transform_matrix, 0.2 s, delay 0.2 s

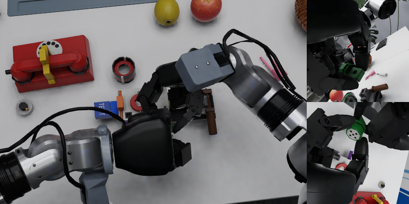R 229 -6 163, -86 27 -44, 39 90 -21, 26, tips 4 67 127, 3 101 123, -41 42 60. L 205 2 152, 46 -30 -84, 34 93 -14, 17, tips 7 -71 118, 3 -102 124, -40 -49 61. Camera 54 30 776, 34 -3 -94, -8 -100 0
right matrix: -0.340 0.389 -0.856 0.229 0.351 0.897 0.268 -0.006 0.873 -0.209 -0.441 0.163; gripper: 0.026; thumb: 0.004 0.067 0.127; index: 0.003 0.101 0.123; middle: -0.041 0.042 0.060
left matrix: -0.820 0.338 0.462 0.205 0.218 0.930 -0.295 0.002 -0.530 -0.142 -0.836 0.152; gripper: 0.017; thumb: 0.007 -0.071 0.118; index: 0.003 -0.102 0.124; middle: -0.040 -0.049 0.061

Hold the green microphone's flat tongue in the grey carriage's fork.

right matrix: -0.341 0.389 -0.856 0.230 0.352 0.897 0.267 -0.006 0.872 -0.210 -0.443 0.163; gripper: 0.012; thumb: 0.004 0.066 0.128
left matrix: -0.820 0.339 0.462 0.205 0.218 0.930 -0.296 0.002 -0.530 -0.142 -0.836 0.152; gripper: 0.034; thumb: 0.006 -0.069 0.118; index: 0.002 -0.104 0.124
